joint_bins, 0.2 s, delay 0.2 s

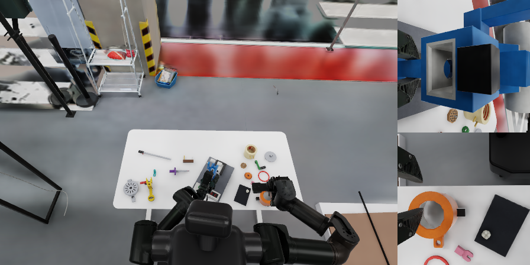R joints 9 -81 10 -135 22 47 81, 301 -395 122, -2 -12 -99, 100 1 -2, 42. L joints -8 10 -40 -113 24 46 25, 471 -74 78, 77 -38 -52, -43 -90 1, 24. Camera -109 45 1399, 56 -1 -83, 2 -100 2

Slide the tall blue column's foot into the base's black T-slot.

128 128 128 128 128 128 128 111 123 131 122 135 134 120 134 1
